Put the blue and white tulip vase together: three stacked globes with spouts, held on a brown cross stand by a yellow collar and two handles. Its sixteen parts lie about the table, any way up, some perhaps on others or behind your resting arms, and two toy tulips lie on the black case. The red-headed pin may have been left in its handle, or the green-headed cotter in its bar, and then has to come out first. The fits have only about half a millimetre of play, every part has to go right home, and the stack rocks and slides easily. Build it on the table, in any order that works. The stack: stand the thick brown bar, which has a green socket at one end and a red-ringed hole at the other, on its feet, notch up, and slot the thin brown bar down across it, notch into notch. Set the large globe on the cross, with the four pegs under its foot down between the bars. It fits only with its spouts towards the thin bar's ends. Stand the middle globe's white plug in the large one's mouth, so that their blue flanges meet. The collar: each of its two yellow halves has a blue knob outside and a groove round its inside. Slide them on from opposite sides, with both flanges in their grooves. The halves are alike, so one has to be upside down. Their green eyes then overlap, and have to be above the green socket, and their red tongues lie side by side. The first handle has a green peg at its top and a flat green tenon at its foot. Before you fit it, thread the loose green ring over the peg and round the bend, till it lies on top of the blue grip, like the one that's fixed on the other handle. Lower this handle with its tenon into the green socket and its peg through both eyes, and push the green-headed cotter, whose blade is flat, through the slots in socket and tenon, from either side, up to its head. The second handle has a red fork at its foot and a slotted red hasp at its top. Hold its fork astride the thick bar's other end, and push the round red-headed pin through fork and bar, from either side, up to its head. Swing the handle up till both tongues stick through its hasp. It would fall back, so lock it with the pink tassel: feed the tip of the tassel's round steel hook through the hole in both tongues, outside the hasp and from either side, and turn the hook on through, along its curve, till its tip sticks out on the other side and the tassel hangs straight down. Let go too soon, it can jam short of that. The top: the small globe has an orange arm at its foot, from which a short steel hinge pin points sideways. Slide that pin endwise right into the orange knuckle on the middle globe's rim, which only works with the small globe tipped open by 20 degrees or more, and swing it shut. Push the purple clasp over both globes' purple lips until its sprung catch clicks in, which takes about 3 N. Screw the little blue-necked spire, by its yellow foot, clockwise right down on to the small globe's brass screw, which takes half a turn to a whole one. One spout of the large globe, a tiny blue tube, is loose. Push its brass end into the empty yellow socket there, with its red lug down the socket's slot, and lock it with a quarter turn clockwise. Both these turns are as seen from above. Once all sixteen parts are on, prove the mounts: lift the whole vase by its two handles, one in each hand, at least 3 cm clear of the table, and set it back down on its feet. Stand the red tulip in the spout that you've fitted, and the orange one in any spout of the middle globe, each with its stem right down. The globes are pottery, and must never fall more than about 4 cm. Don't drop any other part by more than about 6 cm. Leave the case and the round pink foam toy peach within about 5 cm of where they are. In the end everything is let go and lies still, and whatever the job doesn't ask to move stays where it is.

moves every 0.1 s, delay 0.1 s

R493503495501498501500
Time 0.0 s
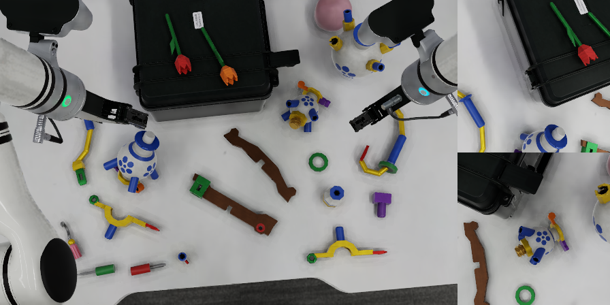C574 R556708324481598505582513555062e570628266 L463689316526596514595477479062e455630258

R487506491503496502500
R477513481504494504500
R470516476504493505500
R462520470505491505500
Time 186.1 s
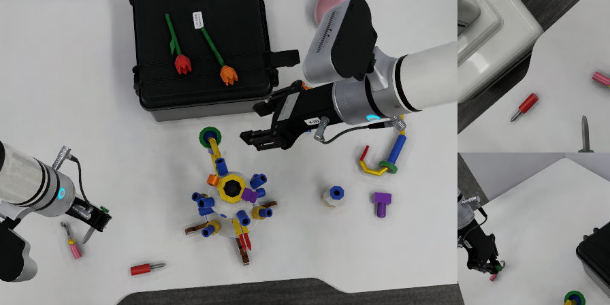C574 R510674309431572508535524590038e599620260 L454713286520598497416519550013e416632241

R521504499524498509482e519537444 L519481518494477495490
R519510498524501506500 L519482517494477495490e516500513
R515512497522502503500 L521481517494478494490e516501512
R514513499519503501500 L521483516493477494490
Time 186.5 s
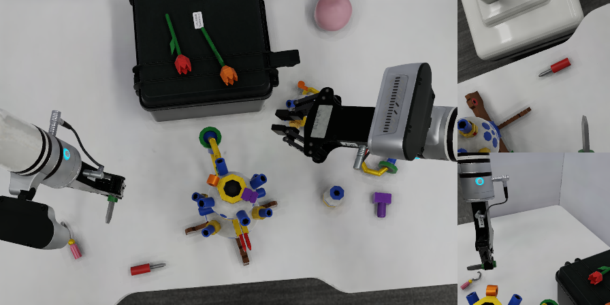C574 R518675309423557528529493595016e608633241 L460705294529596498406529516013e420631246

R511512499516503499500 L522483517494477495490
R509511499513503499500 L524483516494478495490
R506507500511503499500 L524484516493479494490
R505506500508503499500 L525484516493479494490
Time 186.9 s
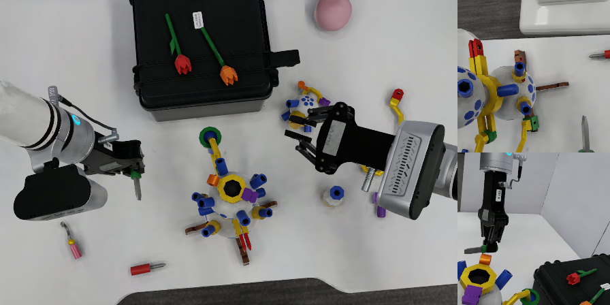C574 R522679310424549542531470590016e607640226 L469699301537593500409536480013e425630251

R502503500504501500500 L528484516493478494490
R501502500 L530486516493479494490
L531487515493480493490
L533488515493480493490
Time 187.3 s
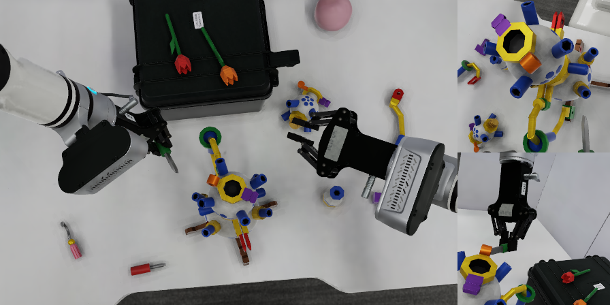C574 R523680309424547546532466588016e606642222 L480693308545589504425540448013e431629255

L533489514492481494490e524501507
L534489513492482494490e525500507
L533491510492484494490
L529492510494486494490
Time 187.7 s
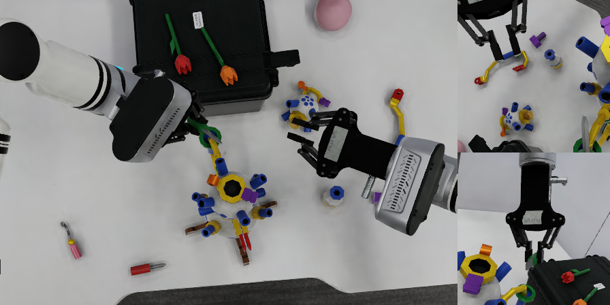C574 R523680309424547546532466588016e606642222 L491689314551586507445539426013e438629257

L524493509495488495490
L520494508495490496490
L516495506496493497490
L513496505497495498490
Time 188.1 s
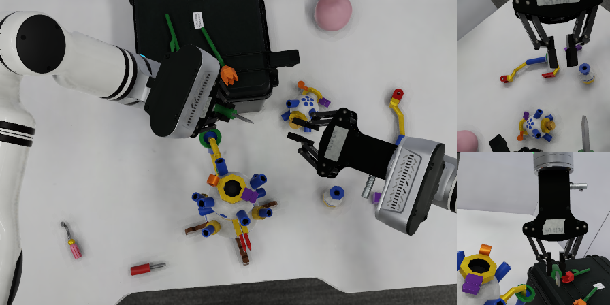C574 R523680309425547546532466588016e606642222 L501687318556582510463536414013e443628259

L507497502498497499490
L503498501
hold
hold
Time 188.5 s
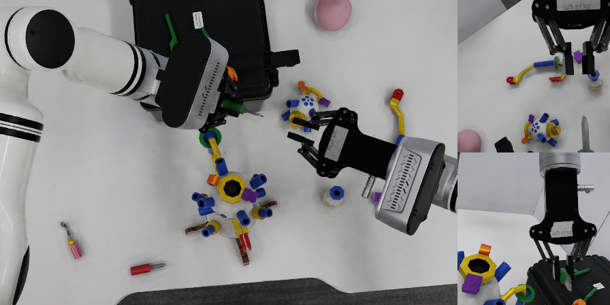C574 R523680309425547546532466588016e606642222 L504686319557582511467534412013e445627260

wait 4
R494499503
R487499506
R478500508501499501500
R475500510
R475502510501498502500
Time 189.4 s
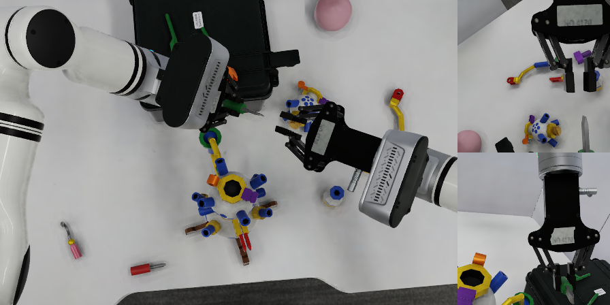C574 R518681312424546546533466588016e603643225 L504686319557582511467534412013e445627260

R476502511
R480505508
R483504507
R487505506
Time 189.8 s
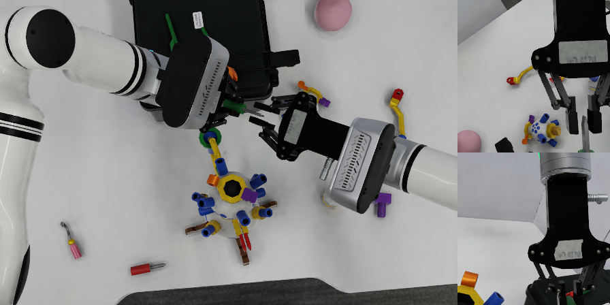C574 R510682316423545546532466588016e598645230 L504686319557582510467534412013e445627260

R489504505
R493502502
R497501500
R499501499500500500485
